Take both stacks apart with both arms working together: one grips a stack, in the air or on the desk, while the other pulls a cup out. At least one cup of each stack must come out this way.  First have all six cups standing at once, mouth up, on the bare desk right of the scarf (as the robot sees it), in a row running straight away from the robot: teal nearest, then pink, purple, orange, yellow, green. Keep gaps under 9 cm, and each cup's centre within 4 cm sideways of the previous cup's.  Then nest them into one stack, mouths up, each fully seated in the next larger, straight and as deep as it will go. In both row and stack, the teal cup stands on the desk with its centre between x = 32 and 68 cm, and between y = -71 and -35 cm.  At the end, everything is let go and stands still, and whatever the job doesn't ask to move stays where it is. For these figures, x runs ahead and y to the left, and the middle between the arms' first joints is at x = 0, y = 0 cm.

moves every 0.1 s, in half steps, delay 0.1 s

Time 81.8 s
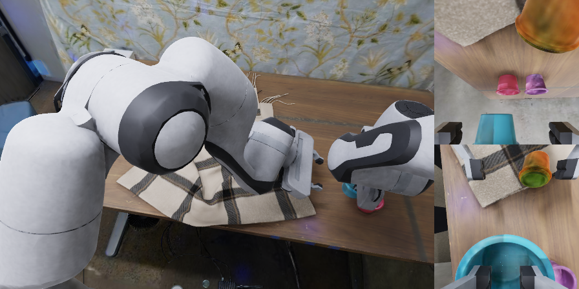C553 R598664343502600501527498596024e569534262 L575668353585547477526499596077e474559312

R550500426499496504531 L468480504514508555500
R548500425498496502531 L473486506516508554500
R548504425500494502531 L473490512516506554500
R548506425500494502531 L476492517517504552500
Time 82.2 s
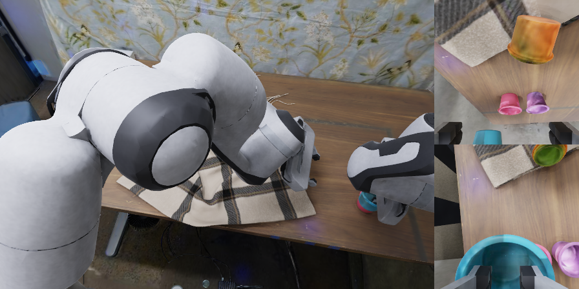C553 R607665333501600500527500596024e571533257 L572667355569569477532499595077e476555306

R540528436500494502531 L479494521517504552500
R533548449502494502531 L481498523517504550500
R520570469502494500531 L481504525519504550500
R510586484502496500531 L483510525519504548500
